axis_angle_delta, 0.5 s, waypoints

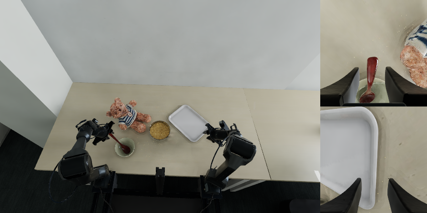R 286 -309 47, 37 39 -84, -60 -59 -54, 35. L 231 302 103, 27 -21 -94, 72 -61 35, 35. Camera -179 -21 1050, 56 2 -83, 5 -100 1

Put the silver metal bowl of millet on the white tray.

right position: 0.0 0.0 0.0; rotation: -0.65 0.74 0.17 0.1; gripper: 3.6
left position: 1.3 -9.6 2.2; rotation: 0.52 -0.01 -0.86 17.2; gripper: 3.6
